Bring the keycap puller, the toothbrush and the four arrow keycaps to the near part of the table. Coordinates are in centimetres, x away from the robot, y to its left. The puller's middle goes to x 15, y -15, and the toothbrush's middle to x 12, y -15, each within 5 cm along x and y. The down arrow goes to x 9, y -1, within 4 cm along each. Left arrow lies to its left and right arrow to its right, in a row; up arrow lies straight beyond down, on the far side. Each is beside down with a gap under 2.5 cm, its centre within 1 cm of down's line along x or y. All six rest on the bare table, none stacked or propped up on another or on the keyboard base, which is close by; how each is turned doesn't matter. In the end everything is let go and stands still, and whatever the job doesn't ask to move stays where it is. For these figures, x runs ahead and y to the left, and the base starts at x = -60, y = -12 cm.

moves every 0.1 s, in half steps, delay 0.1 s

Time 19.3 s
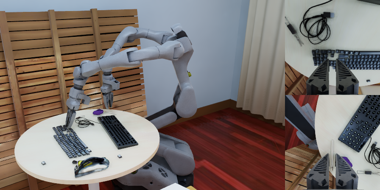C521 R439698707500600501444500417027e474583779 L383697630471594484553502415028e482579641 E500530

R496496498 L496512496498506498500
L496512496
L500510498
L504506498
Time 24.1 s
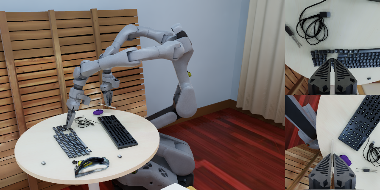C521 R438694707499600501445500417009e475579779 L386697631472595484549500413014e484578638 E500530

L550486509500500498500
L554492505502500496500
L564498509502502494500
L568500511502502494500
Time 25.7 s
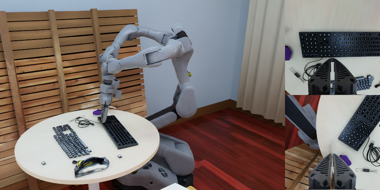C521 R438694707499600501444500417009e475579779 L440695646486599490540497408014e512572610 E500530

L570500517502502494500e528486488
L554486521502502498500
L558492519502502496500
L566500517502502494500
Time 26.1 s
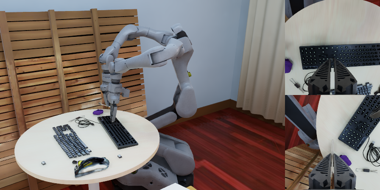C521 R438694707499600501444500417009e474579779 L455695650491599492537496407014e519572607 E500530

L570500517502502494500
L568500517502502494500e530500488
L558512515500502494500e520498494
L528506512
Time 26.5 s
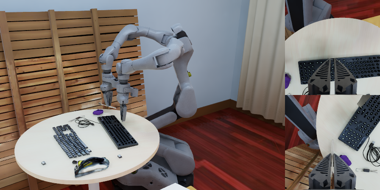C521 R438694707499600501444500417009e475579779 L469696654496600494535495406014e524574605 E500530

L534518506500502498500
L534520506
L524516502e500492502
L514518500e490482506
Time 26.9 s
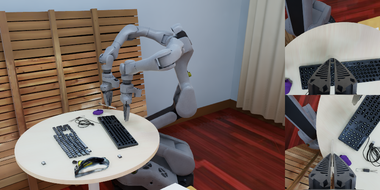C521 R438694707499600501444500417009e474579779 L477701656499600494533495406014e525574604 E500530

L478504496
L486510494
L496514494
L500516494e480478512
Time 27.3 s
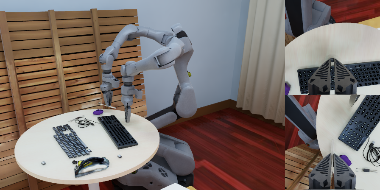C521 R438694707499600501444500417009e474579779 L475702656496600494533496406014e524572605 E500530

L500516492e478470514
L482498492
L490502494
L498510496
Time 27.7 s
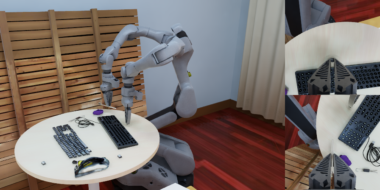C521 R438694707499600501444500417003e474579779 L475704656496600494533496406014e521569607 E500530

R500500500500500500496 L500510494e482480512
L500508494498500500515e486480512
L492498492498500500515
L496500494500498500510
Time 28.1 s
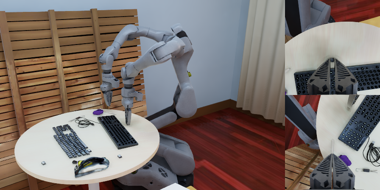C521 R438694707499600501444500417000e474579779 L475705656497600494533495406026e519567608 E500530

L500500496
R498500500500500500506
hold
hold
